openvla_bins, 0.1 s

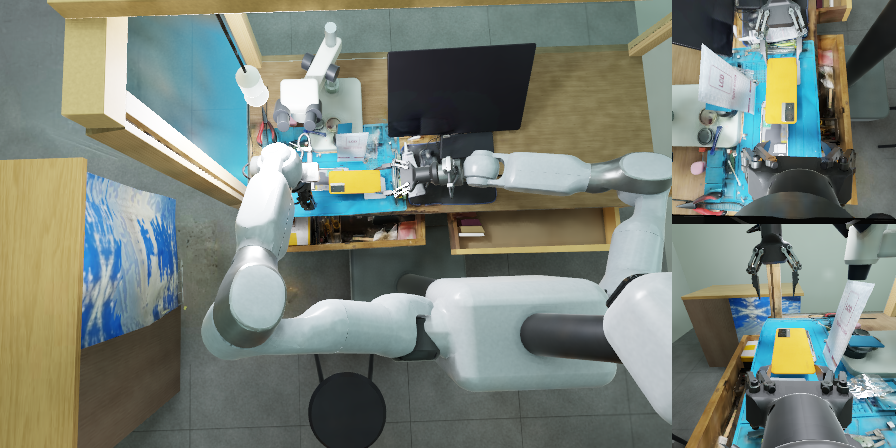R 127 -134 1114, -91 7 42, -3 -99 12, 73. L -60 -101 1038, 24 5 97, 4 100 -6, 88. Camera 1164, 0 -10 -100

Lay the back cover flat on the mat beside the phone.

126 133 116 128 117 129 178 128 128 128 128 128 128 254
